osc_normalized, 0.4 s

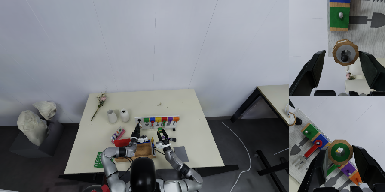R 340 -121 226, 91 30 29, 0 -70 71, 37. L 406 34 180, 96 -27 0, -1 -1 -100, 56. Camera -54 -19 1076, 65 0 -76, -4 -100 -3

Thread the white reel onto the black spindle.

[0.000, 0.000, 0.000, 0.000, 0.000, 0.000, 1.00, -0.121, 0.007, 0.011, 0.000, 0.005, -0.002, -0.38]
